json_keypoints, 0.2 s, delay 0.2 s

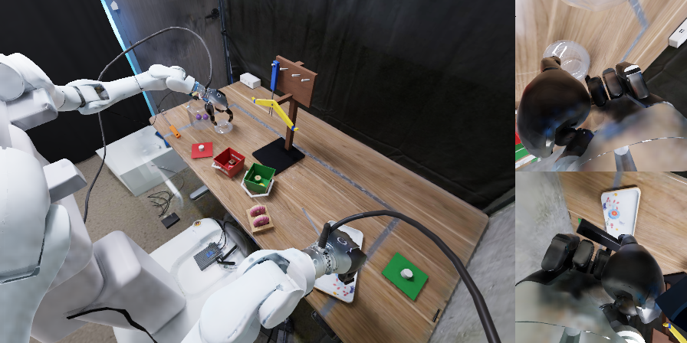R 406 -462 191, 20 -7 -98, -91 35 -22, 22, tips -21 -145 243, -21 -179 244, -5 -142 145, 21 -138 143, 37 -147 131. L 578 332 71, 2 9 -100, 97 -23 0, 59, tips -48 133 233, -50 205 231, -20 154 132, 0 156 130, 15 166 116. Camera 142 -497 750, 40 50 -76, 77 -64 -1
{"right": {"points": [381.3, -453.4, 308.6, 425.1, -469.4, 196.0, 386.5, -454.6, 186.8], "thumb": [-20.9, -145.2, 242.6], "index": [-21.1, -179.2, 243.6], "middle": [-5.0, -142.1, 144.6], "ring": [20.6, -137.9, 143.5], "little": [36.7, -147.2, 130.8]}, "left": {"points": [575.2, 321.2, 190.5, 616.1, 323.1, 71.0, 539.4, 341.5, 71.1], "thumb": [-48.2, 133.1, 233.4], "index": [-50.0, 205.3, 231.5], "middle": [-19.7, 154.5, 132.3], "ring": [0.3, 155.5, 130.2], "little": [14.9, 165.9, 115.9]}}

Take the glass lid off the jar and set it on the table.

{"right": {"points": [381.4, -453.5, 308.5, 414.9, -465.5, 193.4, 396.7, -458.4, 189.1], "thumb": [-20.9, -144.8, 242.7]}, "left": {"points": [575.8, 321.9, 169.2, 595.5, 328.5, 49.7, 561.8, 336.4, 49.6], "index": [-49.7, 204.7, 231.5], "ring": [0.3, 155.5, 130.1]}}
